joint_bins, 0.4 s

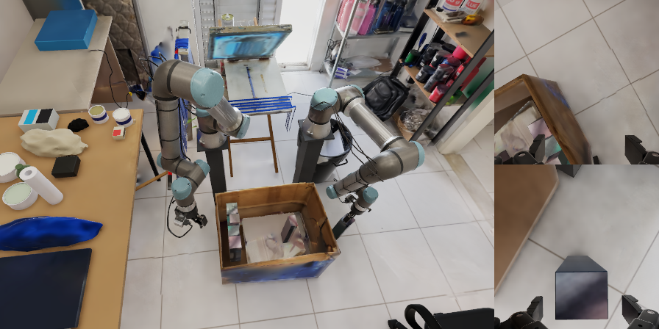R joints -74 0 111 -195 -92 -15, -317 -499 -464, 7 5 -100, 52 -85 0, 88. L joints 236 -59 135 -166 -90 175, -421 399 -106, -1 0 -100, 48 88 0, 87. Camera -1037 220 1119, 60 -7 -79, -12 -99 0

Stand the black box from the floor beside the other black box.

128 136 120 128 128 128 255 128 128 128 128 128 128 255
